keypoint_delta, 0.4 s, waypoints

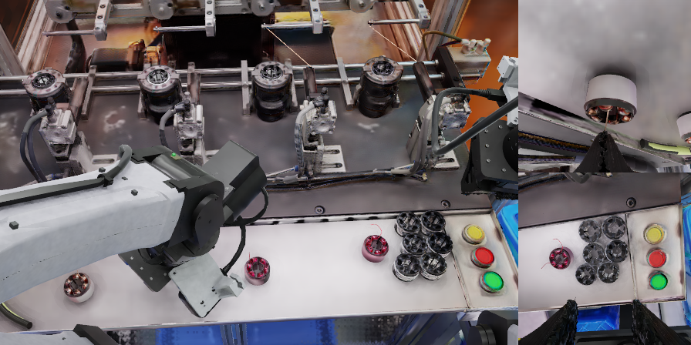R 256 441 308, -8 97 24, 99 11 -11, 37. L -139 571 294, -39 87 32, -64 0 -77, 1. Camera 622, 0 80 60, 100 0 0

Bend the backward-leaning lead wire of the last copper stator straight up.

R500500500495500501504501500 L502501501501497507495497500
